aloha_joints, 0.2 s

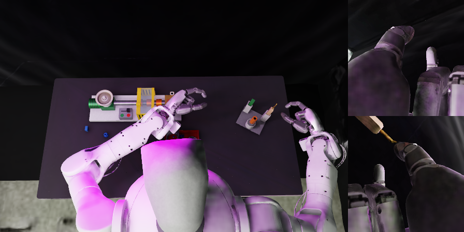R joints -8 -48 110 79 -84 16 23, 433 -469 178, 52 72 -45, -82 57 -2, 28, tips -50 -75 200, -46 -111 199, -28 -77 98, -6 -78 91, 12 -85 82. L joints 55 -30 19 94 -52 -17 -5, 458 -119 252, -7 -100 -7, 95 -5 -30, 32, tips -48 76 196, -47 116 196, -26 79 99, -6 81 93, 13 86 83. Camera 22 17 1262, 35 -1 -94, -3 -100 0
[0.967, -0.527, 0.334, 1.645, -0.903, -0.299, -0.087, 0.33, -0.048, 0.076, 0.196, -0.047, 0.116, 0.196, -0.026, 0.079, 0.099, -0.006, 0.081, 0.093, 0.013, 0.086, 0.083, -0.132, -0.844, 1.914, 1.371, -1.474, 0.281, 0.405, 0.30, -0.050, -0.075, 0.200, -0.046, -0.111, 0.199, -0.028, -0.077, 0.098, -0.006, -0.078, 0.091, 0.012, -0.085, 0.082]

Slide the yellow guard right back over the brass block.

[0.945, -0.571, 0.396, 1.631, -1.016, -0.210, -0.059, 0.35, -0.048, 0.077, 0.196, -0.047, 0.116, 0.196, -0.026, 0.079, 0.099, -0.006, 0.081, 0.093, 0.013, 0.087, 0.083, -0.132, -0.844, 1.914, 1.371, -1.473, 0.281, 0.404, 0.32, -0.050, -0.075, 0.200, -0.046, -0.110, 0.199, -0.028, -0.077, 0.098, -0.006, -0.078, 0.091, 0.012, -0.085, 0.082]
